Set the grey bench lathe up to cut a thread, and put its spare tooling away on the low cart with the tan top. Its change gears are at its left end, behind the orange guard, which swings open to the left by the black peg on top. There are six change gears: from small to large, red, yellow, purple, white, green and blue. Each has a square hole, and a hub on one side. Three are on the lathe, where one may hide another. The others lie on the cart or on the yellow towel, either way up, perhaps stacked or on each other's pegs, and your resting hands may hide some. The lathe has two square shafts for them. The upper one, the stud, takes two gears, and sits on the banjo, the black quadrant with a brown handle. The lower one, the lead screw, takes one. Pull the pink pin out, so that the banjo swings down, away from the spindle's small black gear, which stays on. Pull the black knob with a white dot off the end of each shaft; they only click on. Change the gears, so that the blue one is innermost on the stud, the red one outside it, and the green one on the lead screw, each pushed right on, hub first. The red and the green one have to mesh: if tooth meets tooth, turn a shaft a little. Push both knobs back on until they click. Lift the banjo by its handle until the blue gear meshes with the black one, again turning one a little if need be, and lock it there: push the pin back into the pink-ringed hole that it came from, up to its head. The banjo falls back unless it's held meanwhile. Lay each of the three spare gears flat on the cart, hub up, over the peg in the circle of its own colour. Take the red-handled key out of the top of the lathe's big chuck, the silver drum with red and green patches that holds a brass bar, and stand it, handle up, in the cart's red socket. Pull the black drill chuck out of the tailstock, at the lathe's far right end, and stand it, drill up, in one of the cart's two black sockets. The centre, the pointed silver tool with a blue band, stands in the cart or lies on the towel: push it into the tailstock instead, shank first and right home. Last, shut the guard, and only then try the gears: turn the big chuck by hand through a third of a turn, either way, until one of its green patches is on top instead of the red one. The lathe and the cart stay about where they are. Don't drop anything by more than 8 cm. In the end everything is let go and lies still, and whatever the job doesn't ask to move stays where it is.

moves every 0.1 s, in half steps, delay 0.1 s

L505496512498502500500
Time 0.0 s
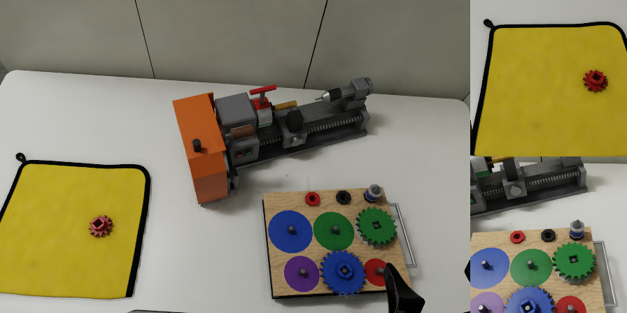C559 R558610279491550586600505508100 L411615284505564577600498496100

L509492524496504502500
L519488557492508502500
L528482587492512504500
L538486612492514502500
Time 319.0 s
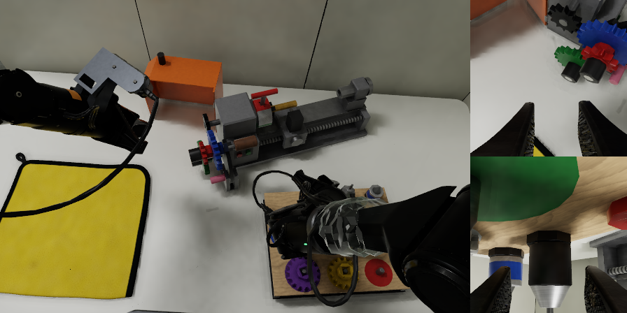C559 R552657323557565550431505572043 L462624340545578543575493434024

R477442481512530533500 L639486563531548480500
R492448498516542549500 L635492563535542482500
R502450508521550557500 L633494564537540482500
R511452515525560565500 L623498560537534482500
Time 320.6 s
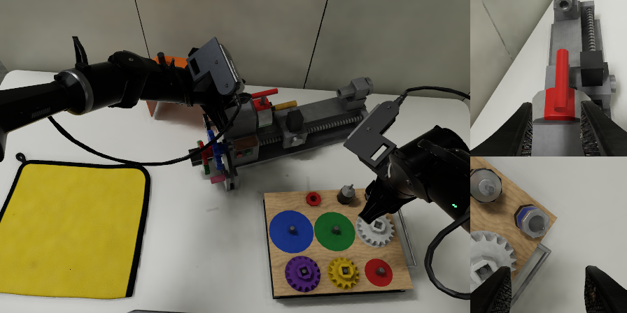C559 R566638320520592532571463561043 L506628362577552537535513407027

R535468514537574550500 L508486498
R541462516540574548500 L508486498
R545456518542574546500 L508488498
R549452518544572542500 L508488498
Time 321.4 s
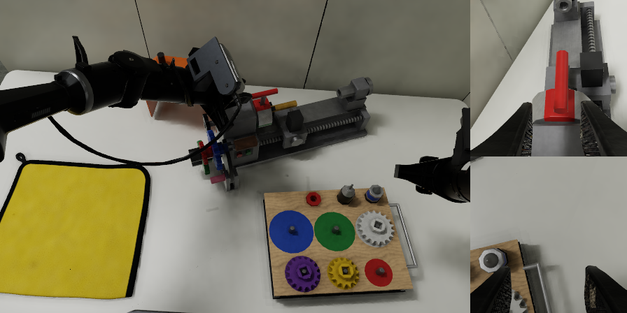C559 R582630320512586550598496482043 L506628362577552537535513407027

R509476512516512507500 L506488498
R503478512514506503500 L506488498
R503478512512504501500 L506490498
R503480512512502499500 L506488498
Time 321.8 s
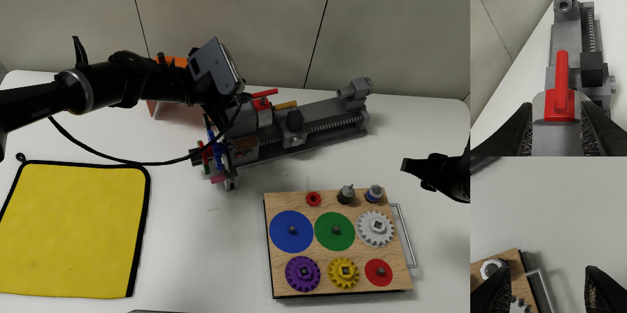C559 R583629320513584552597501475043 L506628362577552537535513407027

R503480512512502499500 L506490498
R503478512512502499500 L506488498
R503478514512502499500 L506488498
R503478514512502499500 L506488498
R503480512512502499500 L506488498
R503480512512502499500 L506488498
R503480514512502499500 L506490498
R503478514512502499500 L504492498
R503478512512502499500 L502496498
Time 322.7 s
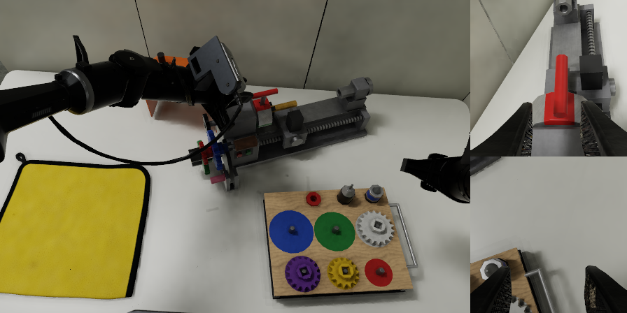C559 R583629320513584552597501475043 L507627362578551537535513407027

R503478512512502501500 L502496498
R503480514512502501500 L500496500
R503480514510502500500 L500496500
R503480512510502500500 L500496498
R503480514512502499500 L500496498
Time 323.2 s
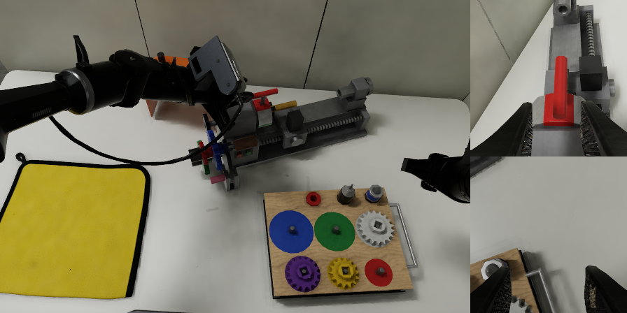C559 R583629320512584552597502475043 L507627362578551537535513407027

R503480514510502500500
R503480514510502500500
R503480512510502500500
R503480512510502500500 L500496500
R503480514510502500500
R503480514510502500500
R503480512510502500500 L508502502
R503480512510502500500 L514506503500504500500
R503480514510502500500 L526516507500508500500
R503480514510502500500 L534528508498510502500
R503480512510502500500 L534532506498510502500
R503480514510502500500 L530530505498508502500
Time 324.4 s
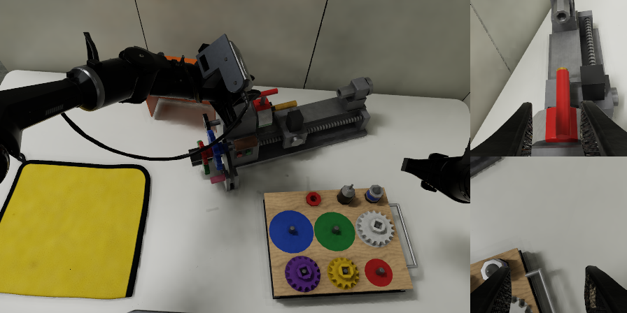C559 R583629320512584552597502475043 L511628364579551535532514406027

R503480514510502500500 L524524503
R501480512510502500500 L520520503
R503480514510502500500 L518518503
R503480514510502500500 L516518503
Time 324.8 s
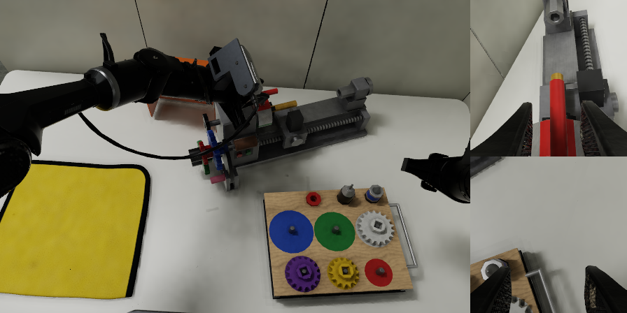C559 R583629320512584552597502475043 L515631364580551532529514405027

R503480512510500498500 L514518505
R503480514510500498500 L514518505
R503480514510502500500 L510516506
R501480512510502500500 L504512504
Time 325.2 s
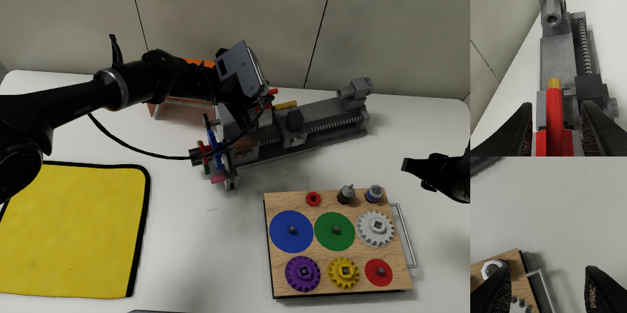C559 R583629320512584552597502474043 L517632365580551532529514405027

R501480512510502500500 L500510504
R503480514510500500500 L500508504
R503480514510500498500 L500508504
R501480512510500500500 L500508504
R501480514510502500500 L498510504
R503480512510502500500 L498510504
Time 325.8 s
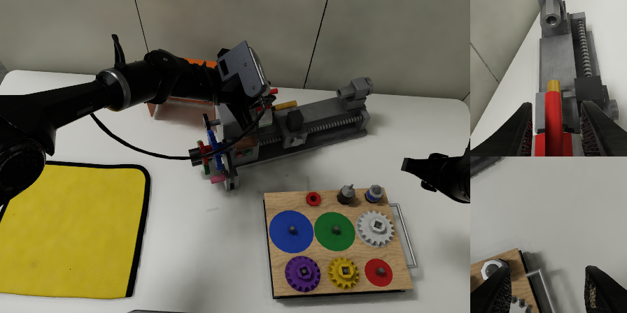C559 R583629320512584552597502474043 L518633365580551531528514405027

R501480512510502500500 L500510502
R503480514510500498500 L498510502
R501480514510500500500 L498510502
R503480512510500500500 L500510502
R501480512510502500500 L500510502
R503480512510502498500 L498510504
R503480514510502500500 L498510504
R503480512510502500500 L498510502
R501480514510500500500 L498510504
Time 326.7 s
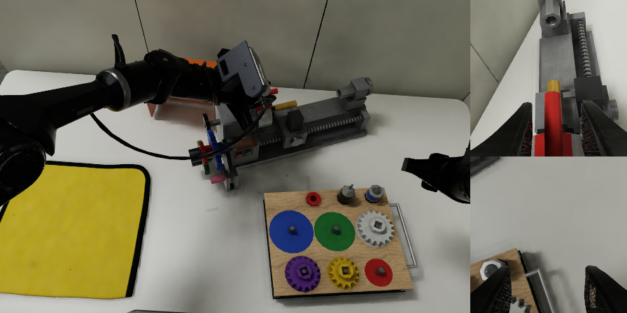C559 R583629320513584552597501474043 L518633365580551531528514405027

R501480514510500500500 L498510504
R501480514510500500500 L498510504
R501480514510500500500 L498510504
R501480514510500500500 L498510504
R501480514510500500500 L498508502
R501480514510500500500 L498504504
R501480514510500500500
